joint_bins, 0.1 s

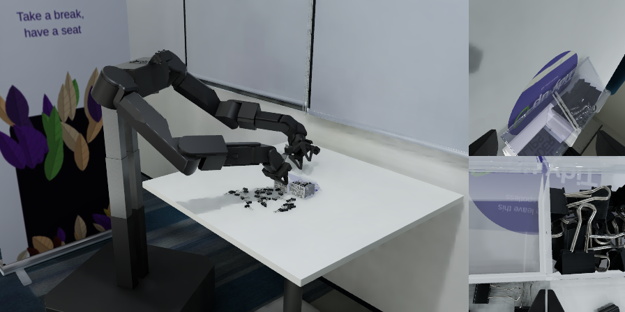R joints -57 9 70 -57 -48 15 47, 573 49 52, 35 45 -82, 87 -49 9, 1. L joints 45 -29 -29 49 113 35 -58, 598 263 58, 40 -72 -56, 62 -24 75, 60. Camera 987 -1670 802, -32 88 -34, 94 34 0

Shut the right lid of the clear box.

128 127 128 129 128 128 128 3 128 128 128 128 128 128 128 154
